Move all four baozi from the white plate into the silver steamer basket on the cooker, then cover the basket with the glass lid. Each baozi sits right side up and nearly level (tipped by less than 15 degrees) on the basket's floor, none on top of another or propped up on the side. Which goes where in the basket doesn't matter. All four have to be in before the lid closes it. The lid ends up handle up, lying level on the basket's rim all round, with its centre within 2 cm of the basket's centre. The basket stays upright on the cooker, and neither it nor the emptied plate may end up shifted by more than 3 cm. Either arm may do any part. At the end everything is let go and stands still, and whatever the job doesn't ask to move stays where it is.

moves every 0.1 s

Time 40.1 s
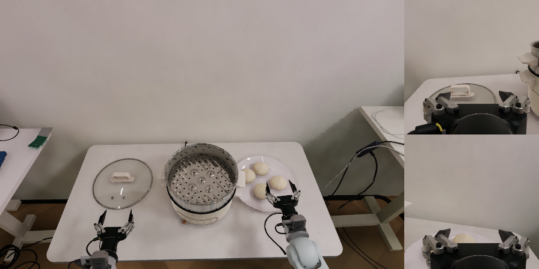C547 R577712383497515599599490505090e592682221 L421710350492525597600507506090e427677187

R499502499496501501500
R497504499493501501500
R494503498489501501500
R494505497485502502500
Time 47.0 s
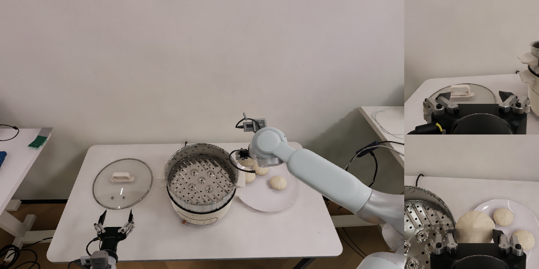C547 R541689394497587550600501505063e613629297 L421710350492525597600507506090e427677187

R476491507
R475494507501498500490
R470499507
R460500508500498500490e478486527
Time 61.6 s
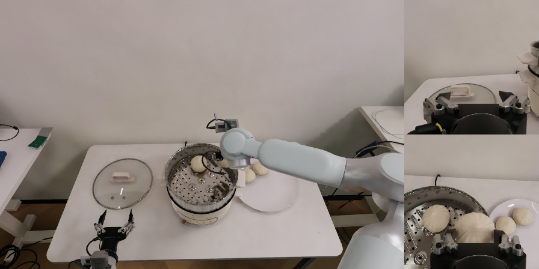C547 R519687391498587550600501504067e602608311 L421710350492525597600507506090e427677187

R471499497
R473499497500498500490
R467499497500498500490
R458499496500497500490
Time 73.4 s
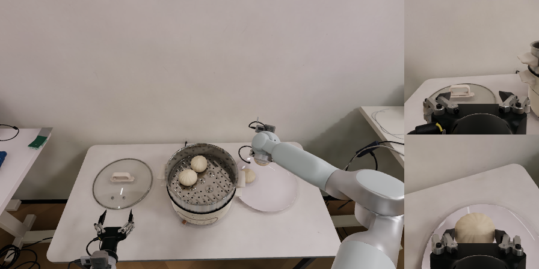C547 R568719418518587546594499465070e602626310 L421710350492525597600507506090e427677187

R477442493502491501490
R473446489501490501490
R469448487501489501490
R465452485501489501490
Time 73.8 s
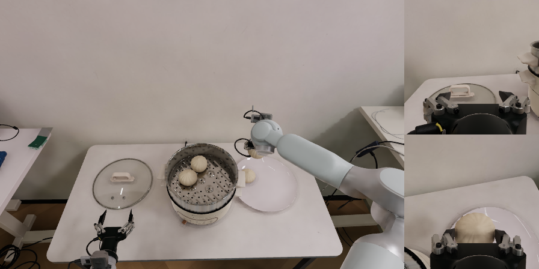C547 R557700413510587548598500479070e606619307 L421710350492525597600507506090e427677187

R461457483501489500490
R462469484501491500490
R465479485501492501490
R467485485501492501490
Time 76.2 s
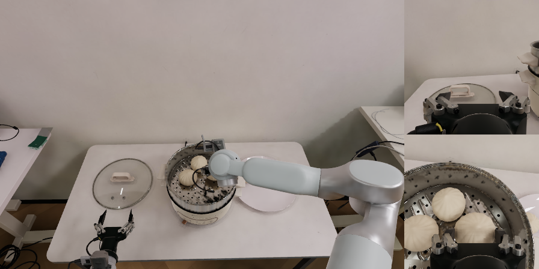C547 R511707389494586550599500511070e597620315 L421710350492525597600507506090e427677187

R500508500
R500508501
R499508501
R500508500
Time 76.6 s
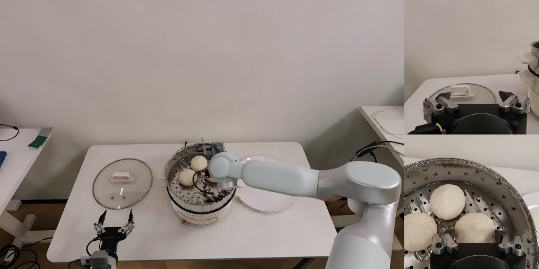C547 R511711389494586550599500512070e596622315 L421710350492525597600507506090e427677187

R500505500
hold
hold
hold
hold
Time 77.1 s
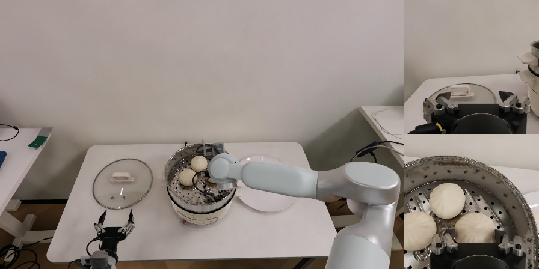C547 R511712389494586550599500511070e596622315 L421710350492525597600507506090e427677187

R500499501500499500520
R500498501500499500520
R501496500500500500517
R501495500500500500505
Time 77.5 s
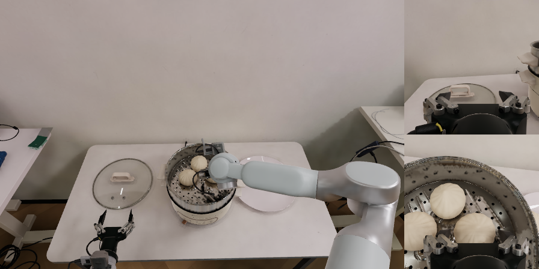C547 R511711389494586550599500512089e596621315 L421710350492525597600507506090e427677187

R500483500
R500471500
R508455505501497501500
R517447507501495501500
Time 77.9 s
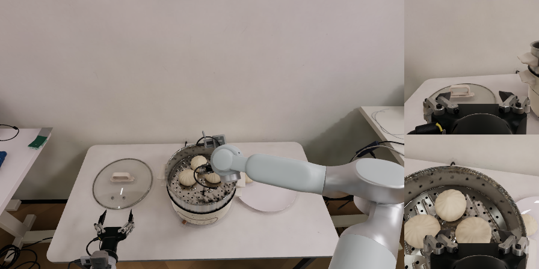C547 R512700389492587549599500516089e599617313 L421710350492525597600507506090e427677187

R530460512501493501500
R535478513501491500500
R542491513501492500500
R531495509501495500500
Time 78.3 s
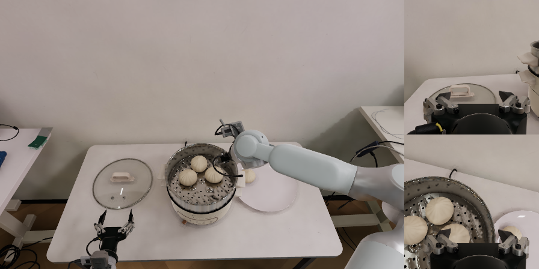C547 R523692393485586548596501529089e609611305 L421710350492525597600507506090e427677187

R532498509500495500500e514485483
R533499509500491500500e512476483
R545497514500492499500
R535496510500495499500
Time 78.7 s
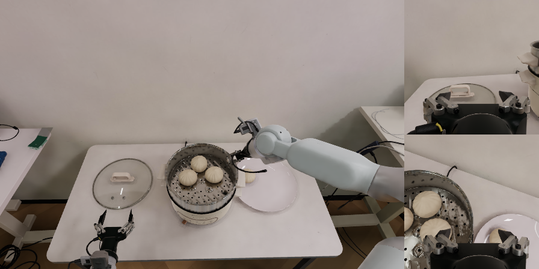C547 R534692397478587545591502540089e613604299 L421710350492525597600507506090e427677187

R534499510501494499500
R533503509501491499500
R543506512500491499500e504486491
R531503509500494500500e500486496
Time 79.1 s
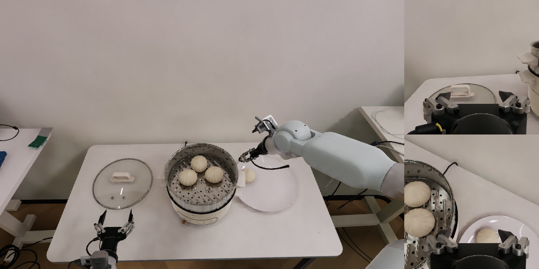C547 R546694400472586542585502552089e615599296 L421710350492525597600507506090e427677187

R530509509500494499500
R526517507500490499500
R532524508500490499500
R522518505499493499500e493494508
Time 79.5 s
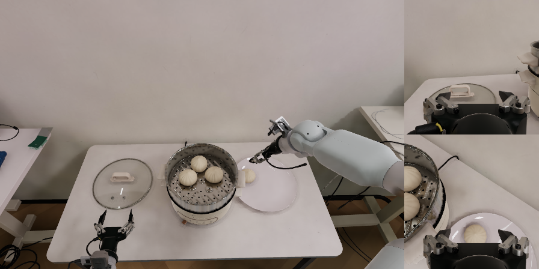C547 R556700403467586539577501563089e614598297 L421710350492525597600507506090e427677187

R515524503499495499500e490496512
R509529503500493499500
R512538501499493499500
R509529499499495499500
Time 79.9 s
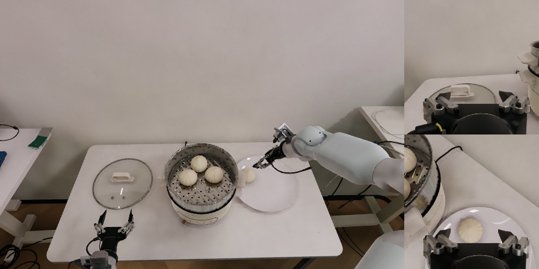C547 R560711404464586536571500570089e610600302 L421710350492525597600507506090e427677187

R504529499499496499500
R500530499499497500500
R501532497499498500500
R500526497499498500500
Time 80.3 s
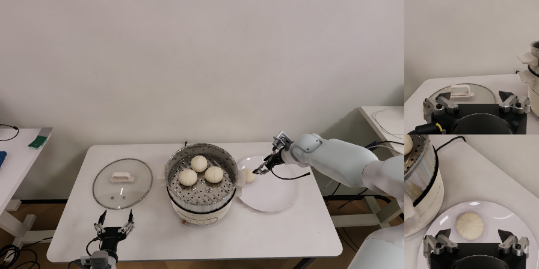C547 R560721404463586534568501573089e608605305 L421710350492525597600507506090e427677187

R500519498
R499515499
R498513499
R498511499500499500500
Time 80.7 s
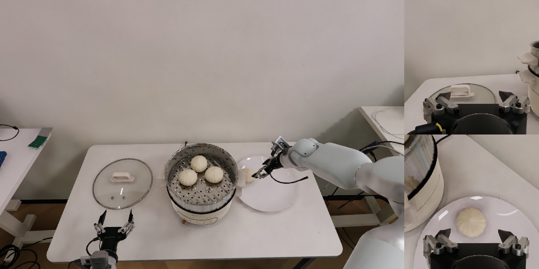C547 R560727404462586533567501574089e606608307 L421710350492525597600507506090e427677187

R498508500
R498507500
R498507499
R498507500e501508500
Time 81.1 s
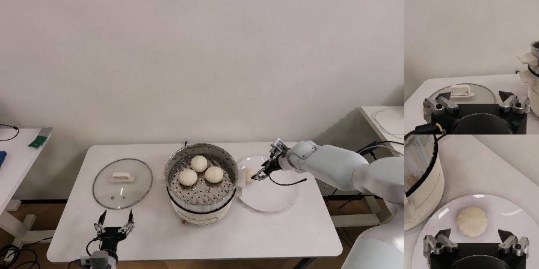C547 R559730404462586533567500575089e605610308 L421710350492525597600507506090e427677187

R498506500e501508499
R499503500
R502501499
R503499500
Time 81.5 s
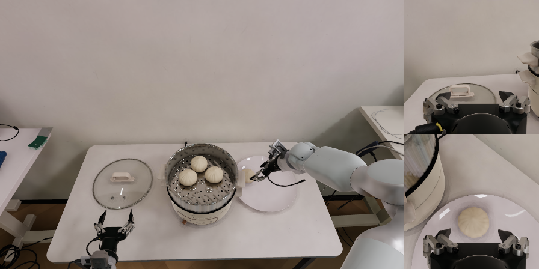C547 R558731404462586533567501575089e606611308 L421710350492525597600507506090e427677187

R502499500
hold
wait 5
R496508503
R493517507
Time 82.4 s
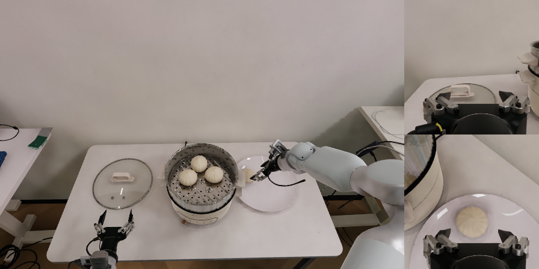C547 R559733405462586534567500574089e605612309 L421710350492525597600507506090e427677187

R489523508
R488523507
R489520506
R491516505
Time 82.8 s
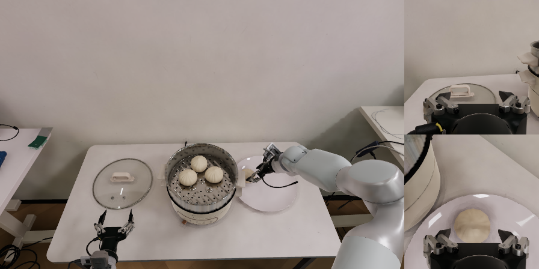C547 R555740407462586533567501574089e600618313 L421710350492525597600507506090e427677187

R493511504
R494509503
R495508503
R495508502
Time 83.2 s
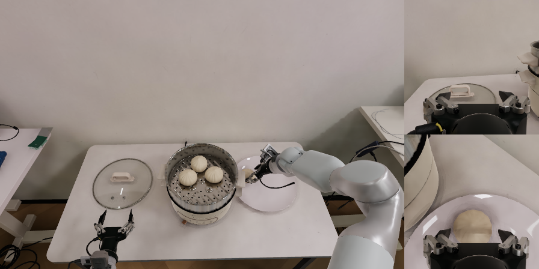C547 R554744409463586533567500574089e597621315 L421710350492525597600507506090e427677187

R495507502
R494507503
R494508503
R495505501
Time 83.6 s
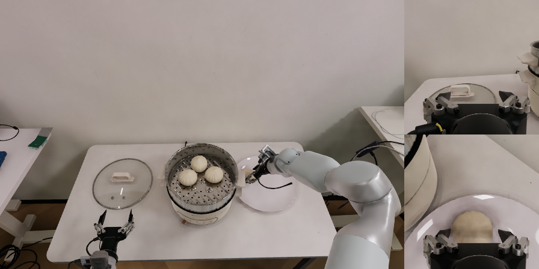C547 R552746410463586533567500574089e596622316 L421710350492525597600507506090e427677187

R497503500
hold
R498501500
R498500500
R498500500
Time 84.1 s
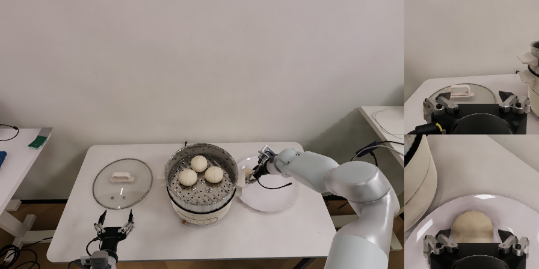C547 R552746410462586533567501574089e595623316 L421710350492525597600507506090e427677187

hold
hold
hold
hold
R500500500500500500461
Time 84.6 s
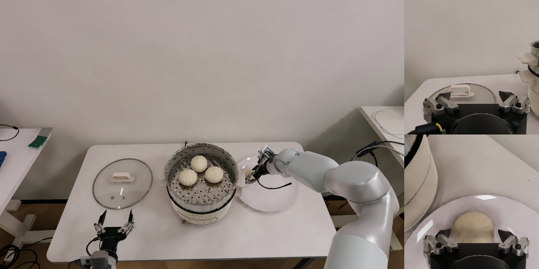C547 R552746410462586533567501574084e595623316 L421710350492525597600507506090e427677187

R500500500500500500461
R500500500500500500471
R500500500500500500485
R500500500500500500485
R500500500500500500485
R503488501
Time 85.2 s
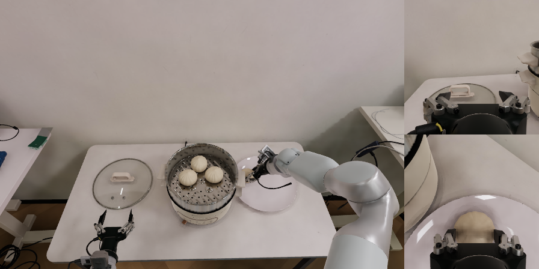C547 R552746409462586533567501574065e596622316 L421710350492525597600507506090e427677187

R505476502500502500490
R510457505500504500490
R513445506500506500490
R511436508501507500490
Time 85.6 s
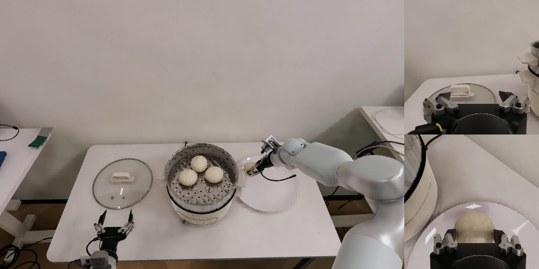C547 R554733410464587533570502571065e600614313 L421710350492525597600507506090e427677187

R508434506502508500490e524472477
R503434504502508501490e523475476
R500434502502509501490
R493436498502511501490
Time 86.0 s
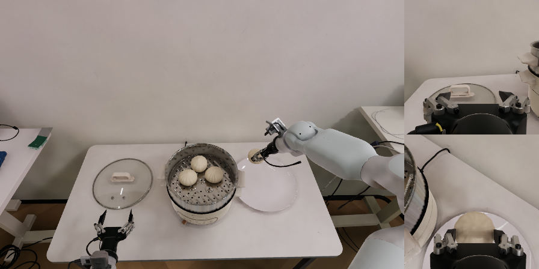C547 R557707411470587539580501560065e609603304 L421710350492525597600507506090e427677187

R485436494502511501490
R471449483501511501490
R461459476501512501490e504477489
R458478472500509501490e498479496
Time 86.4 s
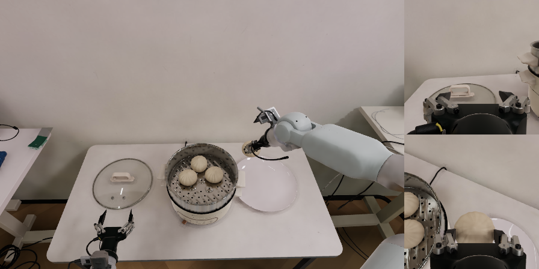C547 R546689404477587544590502543065e612596299 L421710350492525597600507506090e427677187

R464488476501505499490
R467495477500505499490
R476497484
R475497485500502500490e488481506
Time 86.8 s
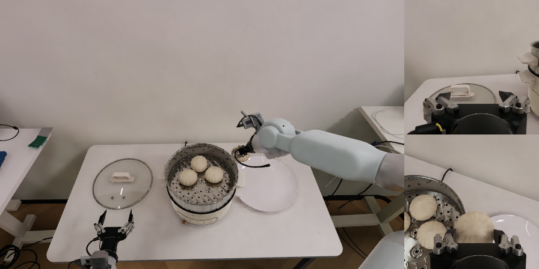C547 R535687397481587546593502536065e610592300 L421710350492525597600507506090e427677187

R473498483501505500490e485478509
R468499477500504499490
R477500483
R477500484500503499490
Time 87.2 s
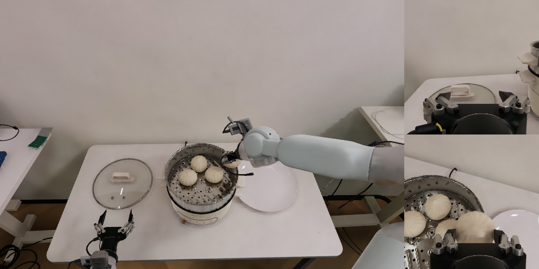C547 R526687390484587547596501530065e605586303 L421710350492525597600507506090e427677187

R473499482501506499490e484491512
R463499476500504500490
R475499483
R476500485500502500490
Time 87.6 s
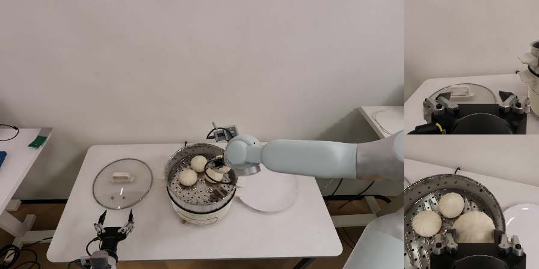C547 R516687384488586549597501523065e599584308 L421710350492525597600507506090e427677187

R474503482500505500490
R465505476499504499490
R476504483e487510514
R479512486500501500490e490519515
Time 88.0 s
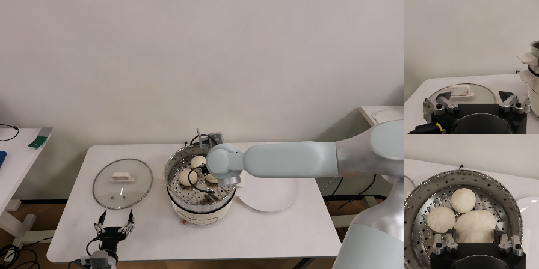C547 R507688377491586550599500516065e591585314 L421710350492525597600507506090e427677187

R480522486500504501490
R477527481499503500490
R484529487
R491530492e493528511
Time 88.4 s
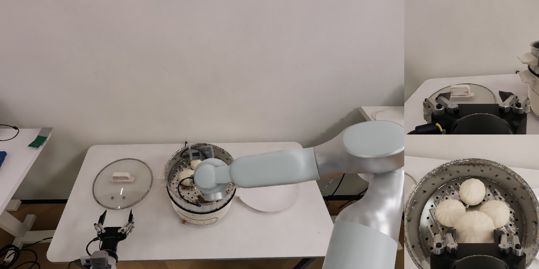C547 R500698373493586550599501513065e586592320 L421710350492525597600507506090e427677187

R498528496e498529508
R498524496
R500514498
R500511499
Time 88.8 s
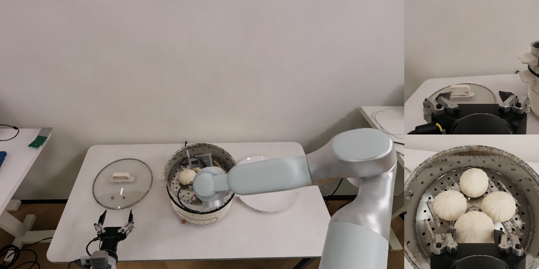C547 R499705372493586550599501512065e585599322 L421710350492525597600507506090e427677187

R500510500
R501511500
R500509500
R501508500
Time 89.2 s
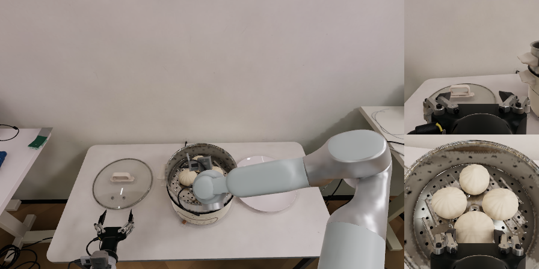C547 R499709372493586550599501512065e584601322 L421710350492525597600507506090e427677187

R500508500
R501509500e500510501
R501506500e500509501
R501503500
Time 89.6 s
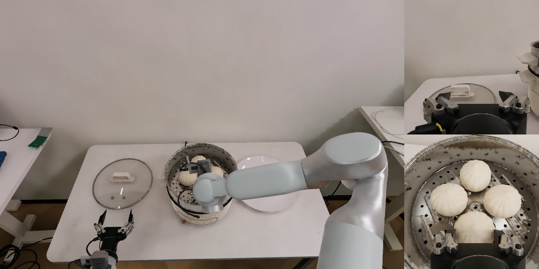C547 R499712371493587550599501513065e584604323 L421710350492525597600507506090e427677188

R501500502
R502500502
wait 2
R501499500500501500525 L498501504498503501462
R501498500500501500525 L497502508496506503462
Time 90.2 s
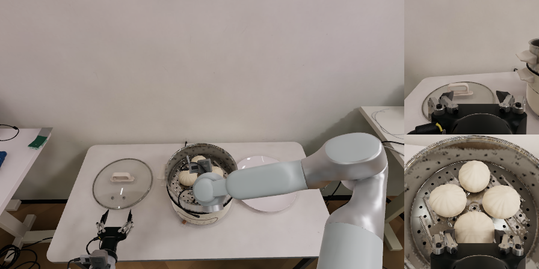C547 R499712372493586550599501512076e584604323 L421711351495527596600508503070e423677189

R500497500500500500520 L493500515494510506473e448500518
R500496500500500500506 L493501519493512507491e438499525
R500484500 L492500522492514508500
R500474499 L492503521491514507500
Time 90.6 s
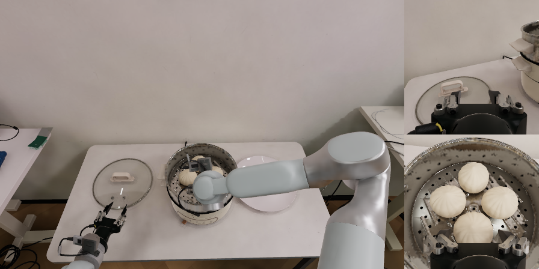C547 R500708372493587549599501512089e585602322 L419713358509539592597515484053e404677198

R501464501 L489500519493512507500
R503462501 L491501517494510506500
R504461502e515492490 L493502515495509505500
R515466501502502500500e522499486 L493501515495509505500
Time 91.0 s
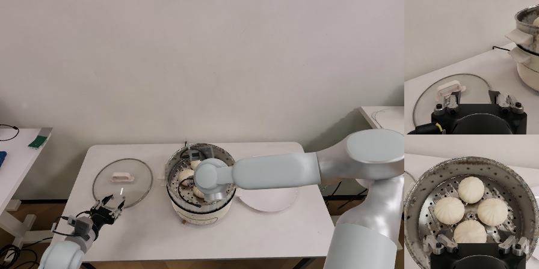C547 R502694372494586550599500512089e590597318 L417714364519548585592521467052e390675209

R524473499502504501500 L492502514494509505500
R529477497501504501500 L492502515494509505500
R533483498502504500500 L493503514494509505500
R537490499503504500500 L494503514494509505500
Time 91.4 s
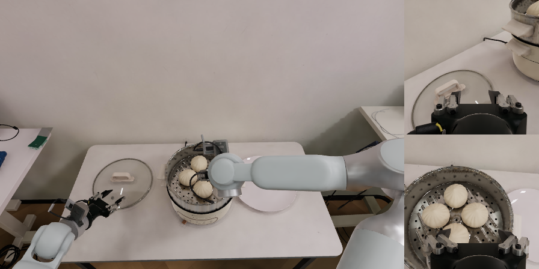C547 R513686372496585552600500507089e600596311 L415715369527557577585523453052e379672220

R539496497502505500500e530510474 L493503514494509505500e471481533
R525498498501503500500e520510483 L495501510496505503500e479484522
R524500497501503501500 L494502509496505503500
R531499497501504500500 L497505510495508504500
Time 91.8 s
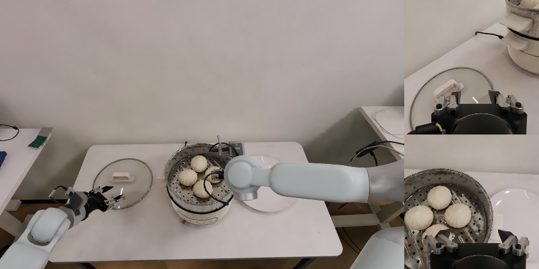C547 R525686371498584554600500502089e609598303 L414717373532564570579523443052e371666229

R539499496501505500500 L491502515495509505500
R525498498501503500500 L494501510496505503500
R526499497501503500500 L494502510496505504500e488485523
R531498498502503500500 L496504510495508504500e487482529
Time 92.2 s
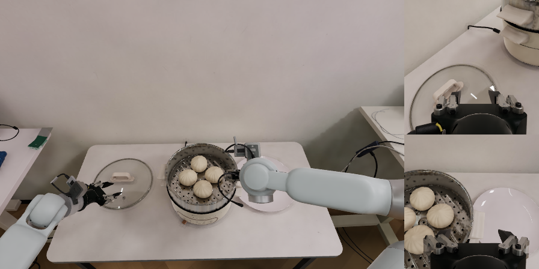C547 R535685371501583556600500499089e615600295 L412718376535569563573522435052e366662238

R539499497502505500500 L491501515495509505500
R525499497501504500500e515511477 L494502510496505503500
R525499497501503501500e514512476 L495501510496505503500
R530499497502503501500 L495504510495508504500
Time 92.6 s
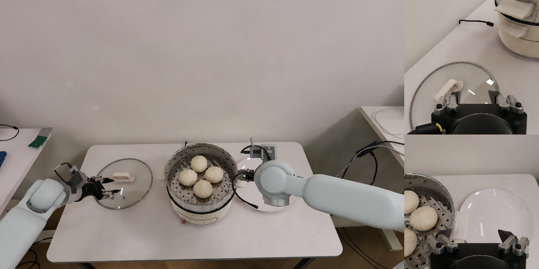C547 R548684371504581558600500494089e623603284 L411719380538576553563521425052e363657250

R540499496502505500500 L491501516495509505500
R525499497501504500500 L493500511497505504500
R525499497501504500500 L494500512497505503500
R530498498502504500500 L496504511494508504500
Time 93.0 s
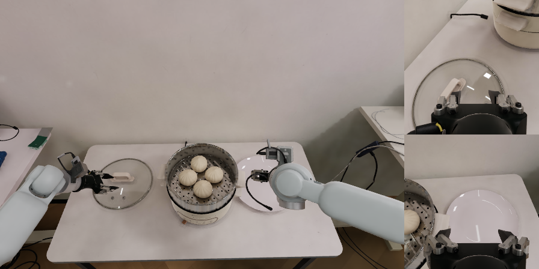C547 R560684370507580560599500488089e627606273 L408720384538581544554519418052e364655260

R537499497502505501500 L493501516494508505500
R535499497502504501500 L493501519493510505500
R533498497501504500500 L492503520492512506500
R521499498501503500500 L493501516495507504500
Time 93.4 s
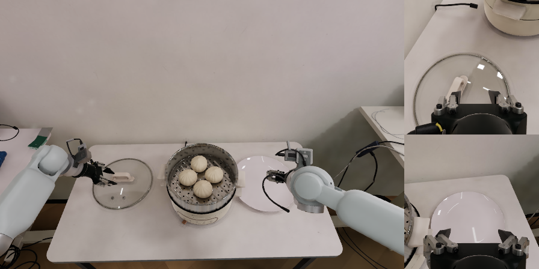C547 R572683370509579561599501484089e631609262 L406721389538588530539514409052e368653277

R508499500 L492501516495507504500
L492504514493511505500
L496500515495508504500e513484535
L493500513495505504500e510482529
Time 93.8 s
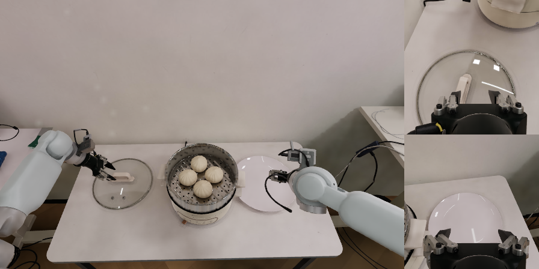C547 R574683370510579561599501483089e631609261 L404722394536592518527508404052e373649290

L492503510495506504500
L495502511496506503500
L495502508496504503500
L495501506497503502500
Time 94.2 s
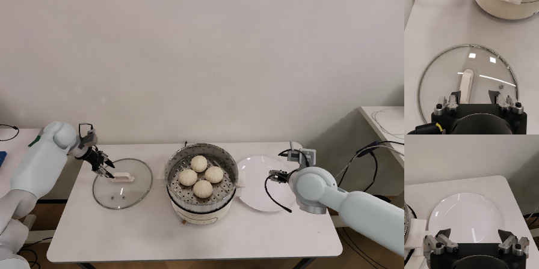C547 R574683370510579561599501483089e631609261 L402723397533594510519503402052e379644300

L497500506498503502500e508486516
L496501506497504502500e510483518
L495501507497505503500
L497501505498502502500
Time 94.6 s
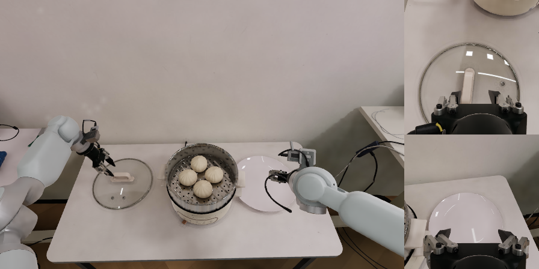C547 R574683370510579561599501483089e631609261 L401724399531595504513500401052e383640306

L497500502
L498500500
hold
hold
L500508503500504500500
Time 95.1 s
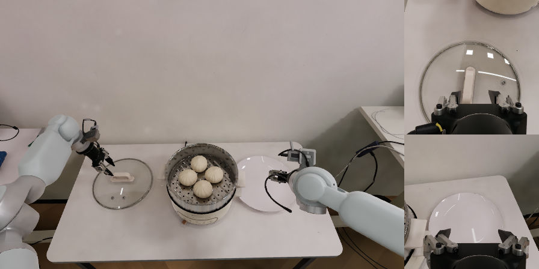C547 R574683370510579561599501483089e631609261 L401724400531595504512500401052e385640308

L501516507500507500500
L504524507499506500500
L503525505500503500500
L501523502500502501500
